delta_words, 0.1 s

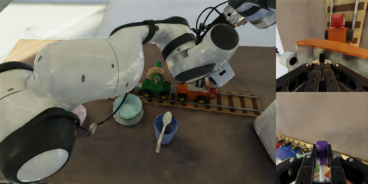R 247 537 694, -57 82 7, 80 57 -16, 20. L 221 571 545, 8 88 47, -15 47 -87, 1. Camera 705, -2 77 63, 100 3 0

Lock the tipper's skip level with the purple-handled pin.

R left 1 up 2 near 22 tipaway 1 ccw 1 close 20 L down 4 near 2 tipaway 0 close 1
